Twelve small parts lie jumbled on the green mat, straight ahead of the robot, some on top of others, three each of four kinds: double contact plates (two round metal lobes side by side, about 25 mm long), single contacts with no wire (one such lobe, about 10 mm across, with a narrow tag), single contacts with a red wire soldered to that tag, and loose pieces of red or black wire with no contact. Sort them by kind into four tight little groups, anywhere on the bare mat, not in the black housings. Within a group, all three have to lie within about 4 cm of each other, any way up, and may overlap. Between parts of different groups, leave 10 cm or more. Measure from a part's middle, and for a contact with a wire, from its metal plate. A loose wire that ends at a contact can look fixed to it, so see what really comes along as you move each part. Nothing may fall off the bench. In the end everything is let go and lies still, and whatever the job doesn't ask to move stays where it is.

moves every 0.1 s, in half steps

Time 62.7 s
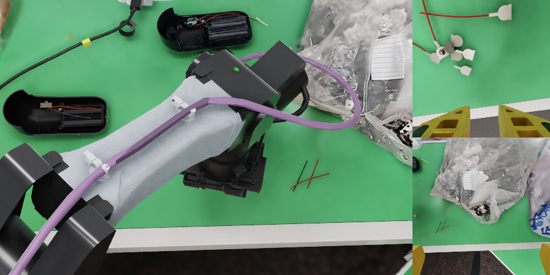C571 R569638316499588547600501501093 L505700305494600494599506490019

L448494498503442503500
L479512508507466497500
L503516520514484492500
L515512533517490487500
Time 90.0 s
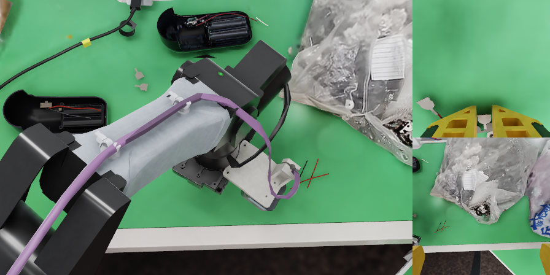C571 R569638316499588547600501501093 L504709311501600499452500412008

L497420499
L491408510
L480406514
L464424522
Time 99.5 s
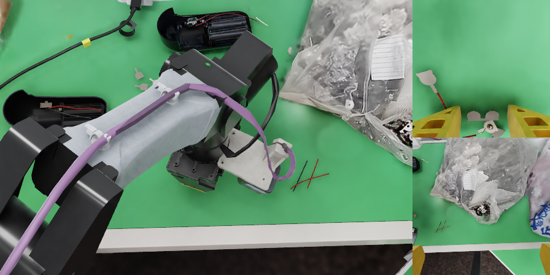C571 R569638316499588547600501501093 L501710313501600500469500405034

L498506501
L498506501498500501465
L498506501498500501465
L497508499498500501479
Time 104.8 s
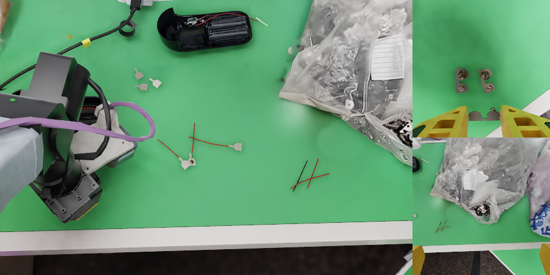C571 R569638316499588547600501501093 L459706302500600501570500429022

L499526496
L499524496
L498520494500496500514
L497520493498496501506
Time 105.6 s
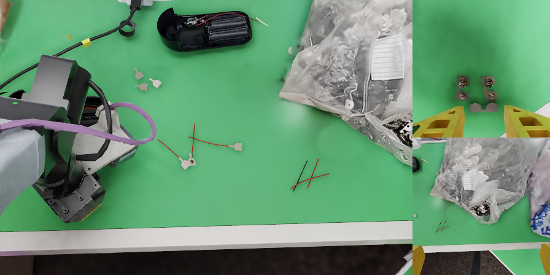C571 R569638316499588547600501501093 L459708302501600502570501429029

L496514491
L499490496
L500466500
L520434501498508501500
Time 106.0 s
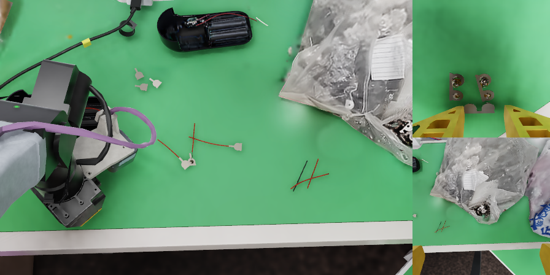C571 R569638316499588547600501501093 L459708301500600499571499430029

L539404500494518502500
L572414509494534502500
L591440504491546504500
L606470498483554506500
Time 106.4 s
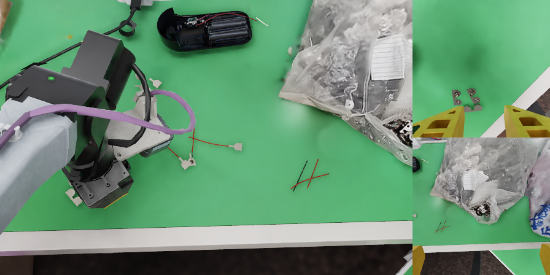C571 R569638316499588547600501501093 L469698305501600501560500420029

L612488503480560510500
L616488514482566509500
L618482519483568506500
L607480517485566506500
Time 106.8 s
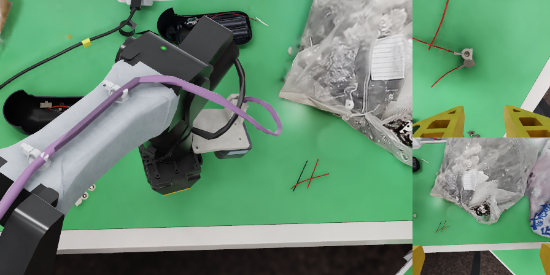C571 R569638316499588547600501501093 L493699309497600494529495404029

L594482512484564508500
L572488503484554508500
L557494504486546508500
L535506508494532502500
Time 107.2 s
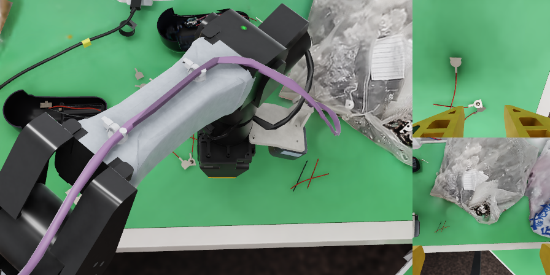C571 R569638316499588547600501501093 L507699313494599492505492400029

L525516514501520497500
L523522521508514493500
L534526532515510488500
L531526531513508489500
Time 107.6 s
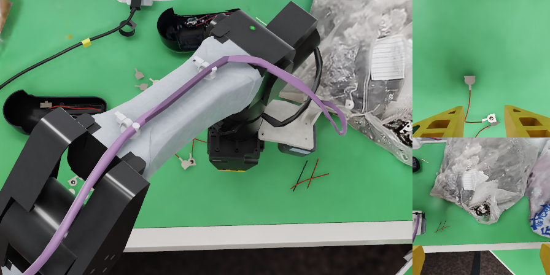C571 R569638316499588547600501501093 L511702317498600496501496400029

L526526524512508491500
L518518514507508495500
L511512507504508499500
L506508500502508499500
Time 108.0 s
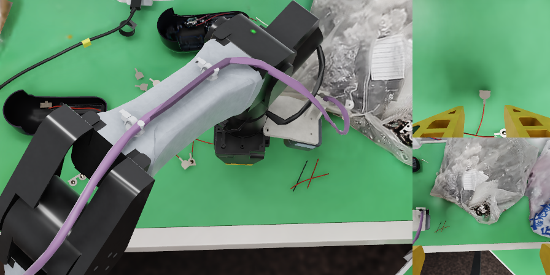C571 R569638316499588547600501501093 L513704320501600500501500400029

L503506497501508502500
L502506495499508503500
L503504497499508503500
L501504497499506503500
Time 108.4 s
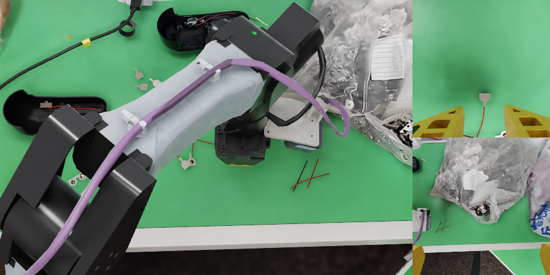C571 R569638316499588547600501501093 L513704319501600500499500400029

hold
hold
hold
hold
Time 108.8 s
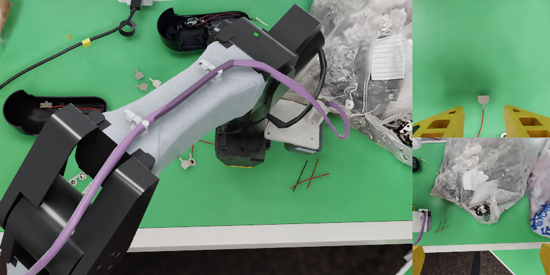C571 R569638316499588547600501501093 L513705319501600500497500400029

hold
hold
hold
L500496500
L500496500
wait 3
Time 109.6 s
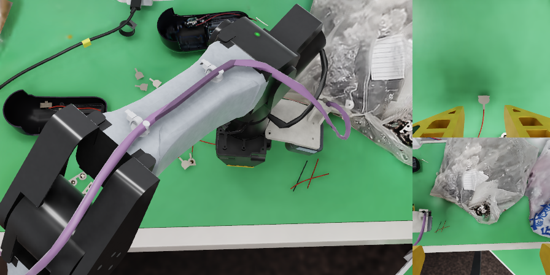C571 R569638316499588547600501501093 L514705319501600500497500400029

hold
hold
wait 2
L501502502500500500494
L501506502500500500494
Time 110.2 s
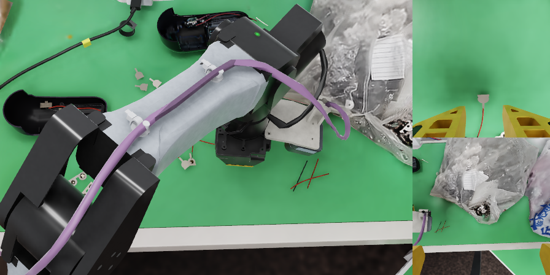C571 R569638316499588547600501501093 L513705319500600500497500400026

L501514502
L501522502
L501528502
L501532502
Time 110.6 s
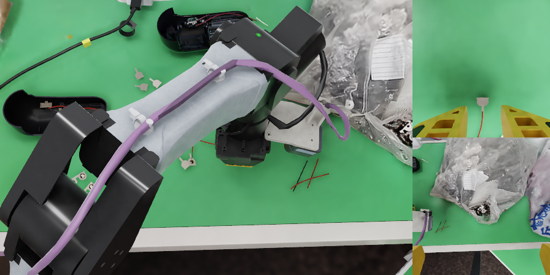C571 R569638316499588547600501501093 L513706319500600499497499400023

L501532502
L501534502
L499530498
L499526498
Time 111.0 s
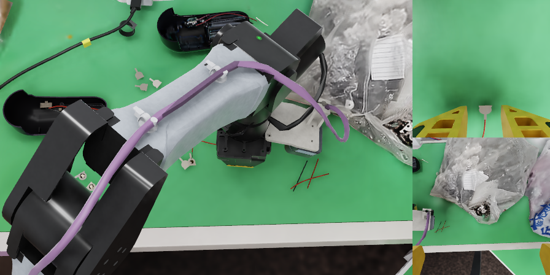C571 R569638316499588547600501501093 L514708319500600499497499400023

L497522499
L497520499
L497520499
L497516499
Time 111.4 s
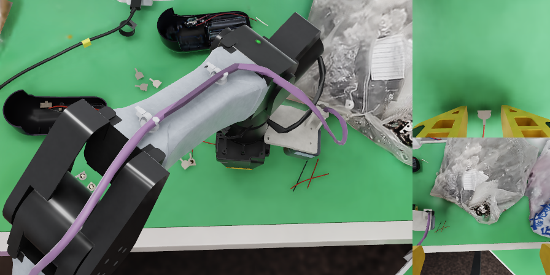C571 R569638316499588547600501501093 L513710319500600499497499400023

L500510500
L501506502
L500506500501500497477
L500508500501500497477
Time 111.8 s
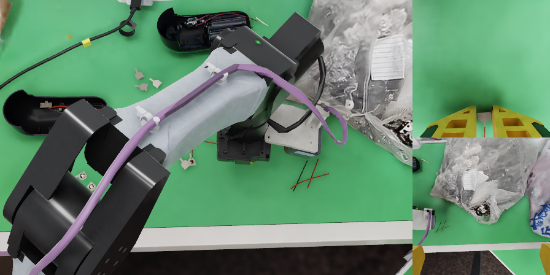C571 R569638316499588547600501501093 L514710320500600501497501400008

L499506496497498499492
L498506494497498499493
L498506494497500499493
L498506494
L498488494
L498472494
L498446494
L498420494
L499408496
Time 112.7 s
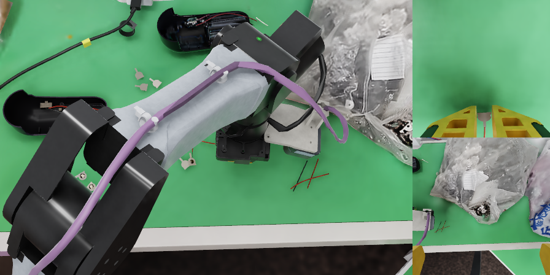C571 R569638316499588547600501501093 L513707319499600499497499400008

L502404499
L498420494
L496432495
L499440496
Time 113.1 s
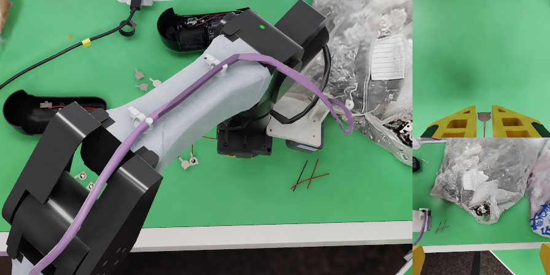C571 R569638316499588547600501501093 L513703319498600498497498400008

L502442499504498494493
L503442501506498493493
L503442503506500493493
L506448504506500493493
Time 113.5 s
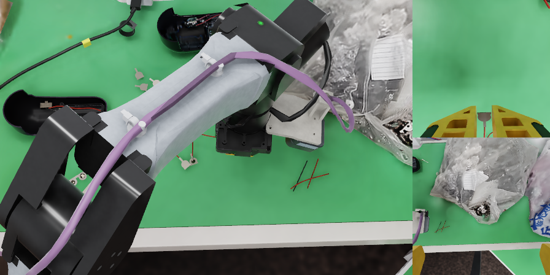C571 R569638316499588547600501501093 L513699319499600499497499400008

L503466503504500494493
L499490498
L498508494
L499512496
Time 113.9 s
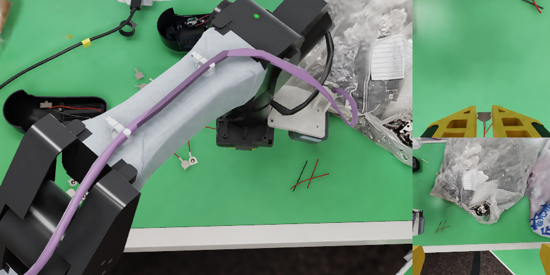C571 R569638316499588547600501501093 L514695320501600501497501400008

L499510496
L499510496
L499510496
L499510496
L497510497
L497510499
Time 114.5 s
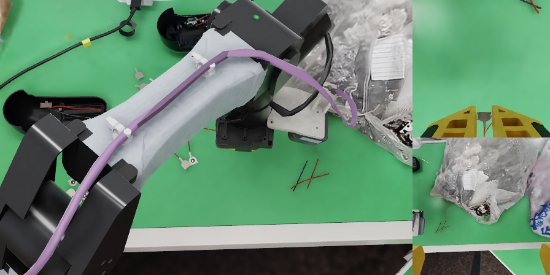C571 R569638316499588547600501501093 L513695319501600500497500400008

L500508500
L501504502
L501504502
L501504502
L503504501
L503504503
L501504504
L501502504
L490506495500480500493
L476510488500460500493
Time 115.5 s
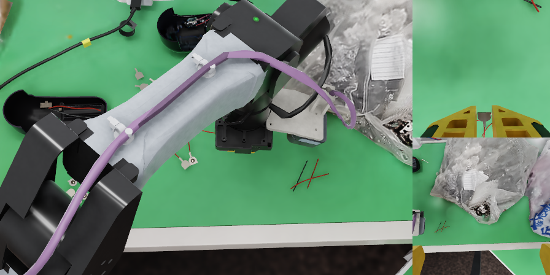C571 R569638316499588547600501501093 L513696319501600500498500400008

L455506476500432500493
L444488476506412498493
L450484487512410493493
L462494495514416492493
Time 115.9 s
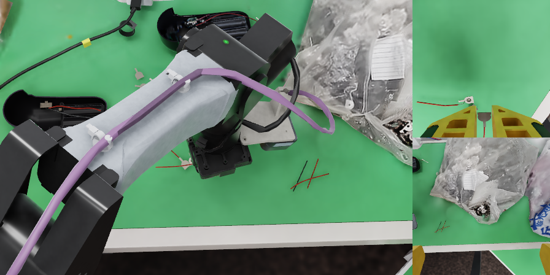C571 R569638316499588547600501501093 L503701312497600496536497407008

L482518504512442493493
L497536510511464494493
L508532516511480494493
L511528517509488495493
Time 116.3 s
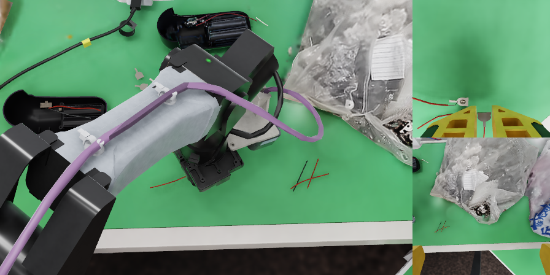C571 R569638316499588547600501501093 L501707311499600498552499415008

L510518515507492495493
L506518511506496498493
L502516506502496499514
L500512504500496500505
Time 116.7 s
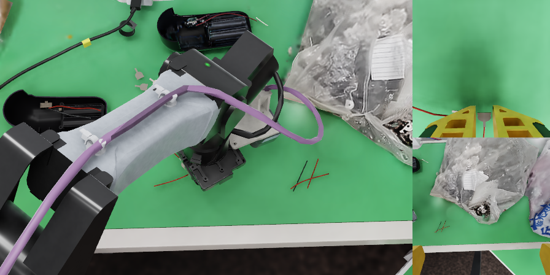C571 R569638316499588547600501501093 L502708312501600501554500416009

L500508504
L499508503
L499508503
L499508503
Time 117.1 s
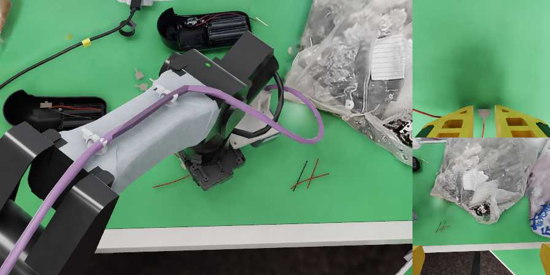C571 R569638316499588547600501501093 L502708312501600501554500416013

L499506503
L499484503
L499462503
L501416504506478493533
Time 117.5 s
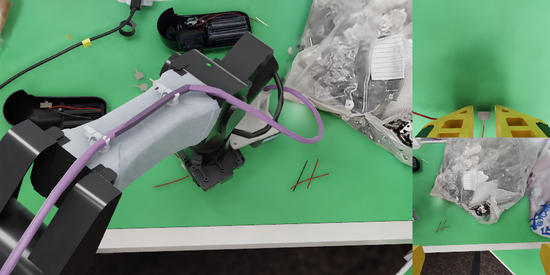C571 R569638316499588547600501501093 L502709312500600500556500417020

L505370502512456487533
L510334503524422478519
L513316500534396472500
L511320496541378474500
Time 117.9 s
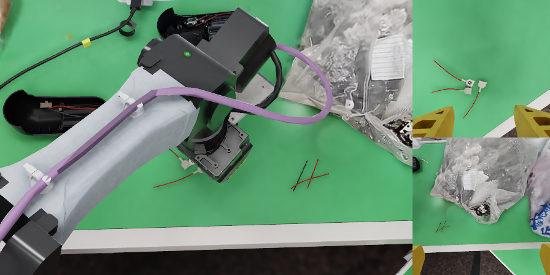C571 R569638316499588547600501501093 L504689313508599512582500443046

L510332492543370479500
L507358495540382487500
L496376500538392492500
L481412505527424498500
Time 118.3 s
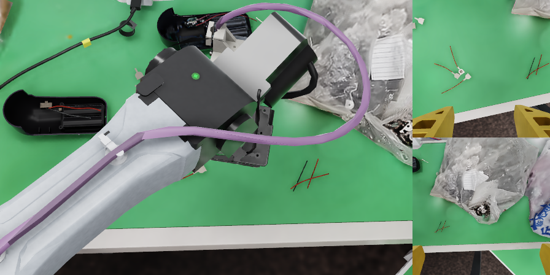C571 R569638316499588547600501501093 L509672312504595531600498491046

L474438505520452501500
L474458504514474503500
L480464503512486504500
L486464503514492503500
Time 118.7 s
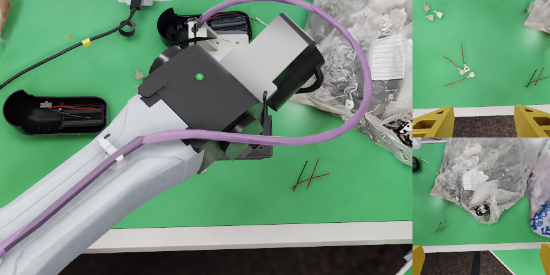C571 R569638316499588547600501501093 L507670312499594533600499507046

L489464504513496501500
L493466505511500500500
L496470501510502498500
L498478501506502500500
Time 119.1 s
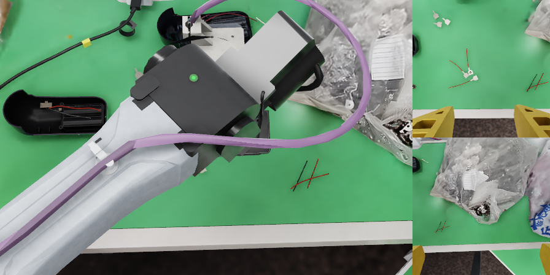C571 R569638316499588547600501501093 L506666313497593538600499508046

L499490498
hold
L502506499
L502506499
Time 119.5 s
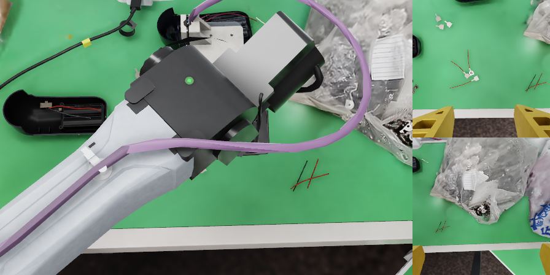C571 R569638316499588547600501501093 L505665313497592539600500508046

L503506501
L503506501
L503506501
L503506501
L503506501
L503506501
L503506501
L503506501
L502506499
L502506499
L502504499
L502504499
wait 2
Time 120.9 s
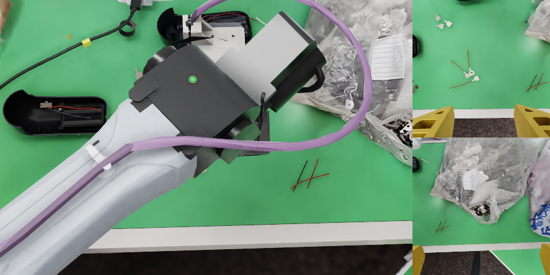C571 R569638316499588547600501501093 L506665313497592538600500508046

hold
hold
hold
hold
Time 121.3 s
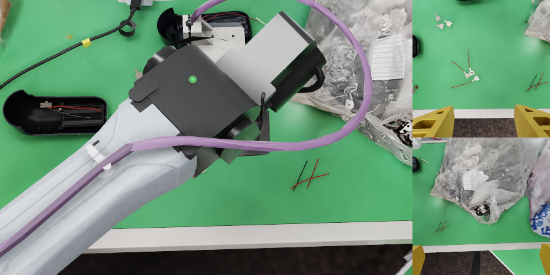C571 R569638316499588547600501501093 L506665313497592538600500508046

hold
hold
hold
hold
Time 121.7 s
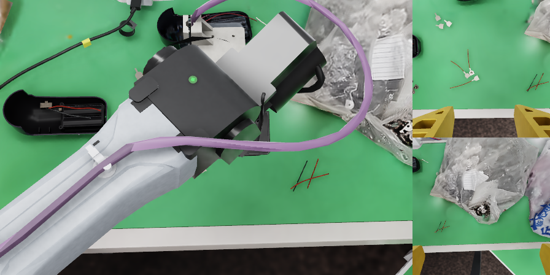C571 R569638316499588547600501501093 L506665313497592538600500508046

hold
hold
hold
hold
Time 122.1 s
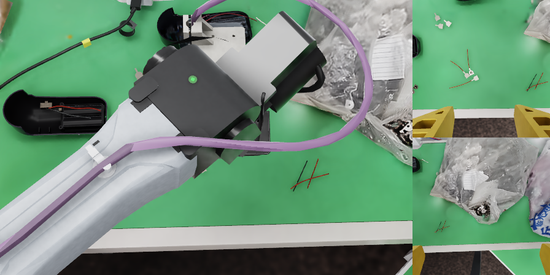C571 R569638316499588547600501501093 L506665313497592538600500508046

done
